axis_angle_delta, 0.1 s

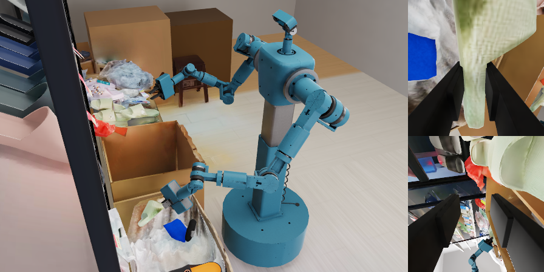R 598 -495 956, 86 49 -16, -20 3 -98, 32. L 690 263 785, 36 -54 -76, 43 -62 65, 18. Base. Camera 883 1467 1992, -25 -79 -56, -95 30 0

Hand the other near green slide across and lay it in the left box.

right position: 0.0 0.0 0.0; gripper: 3.3
left position: 0.1 0.1 -0.1; rotation: -0.13 0.53 0.84 0.8; gripper: 0.0
base: 0.0 0.0 0.0
